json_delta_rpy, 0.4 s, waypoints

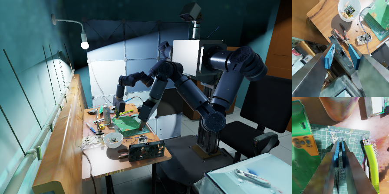R 507 -191 18, 18 2 -98, 11 -99 0, 5. L 457 267 190, 27 -22 -94, -65 -76 -1, 30. Camera 678 926 599, -32 -88 -34, -94 34 0

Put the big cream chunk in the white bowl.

{"right": {"position": {"x": -2.9, "y": 0.0, "z": 7.9}, "rotation": {"roll": 0.2, "pitch": 0.1, "yaw": -0.4}, "grip": 0.00}, "left": {"position": {"x": 0.2, "y": -0.1, "z": 0.2}, "rotation": {"roll": 0.1, "pitch": 0.0, "yaw": 0.0}}}
